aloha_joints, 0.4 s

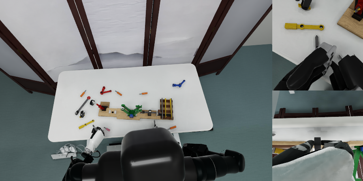R joints 6 -44 18 106 140 -2 -20, 268 -137 24, 72 0 -70, 2 100 2, 12, tips -18 144 184, -14 176 188, -25 143 149, -46 148 144, -68 151 138. L joints 41 15 -87 -118 -129 22 -9, 275 268 50, 52 27 -81, 47 -88 0, 19, tips 45 121 189, 45 181 194, 49 130 149, 69 135 140, 89 138 130. Camera -7 12 1143, 47 -3 -88, -7 -100 0
[0.719, 0.268, -1.520, -2.068, -2.254, 0.390, -0.165, 0.20, 0.045, 0.121, 0.189, 0.045, 0.181, 0.194, 0.049, 0.130, 0.149, 0.069, 0.135, 0.140, 0.089, 0.138, 0.130, 0.108, -0.760, 0.311, 1.847, 2.436, -0.037, -0.346, 0.13, -0.018, 0.144, 0.184, -0.014, 0.176, 0.188, -0.025, 0.143, 0.149, -0.046, 0.148, 0.144, -0.068, 0.151, 0.138]

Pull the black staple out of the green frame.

[0.719, 0.268, -1.520, -2.068, -2.254, 0.390, -0.165, 0.25, 0.045, 0.122, 0.189, 0.045, 0.181, 0.194, 0.049, 0.130, 0.149, 0.069, 0.135, 0.140, 0.089, 0.138, 0.130, 0.047, -0.706, 0.382, 1.786, 2.385, -0.089, -0.332, 0.00, -0.018, 0.143, 0.184, -0.014, 0.176, 0.188, -0.025, 0.143, 0.149, -0.046, 0.148, 0.144, -0.068, 0.151, 0.138]
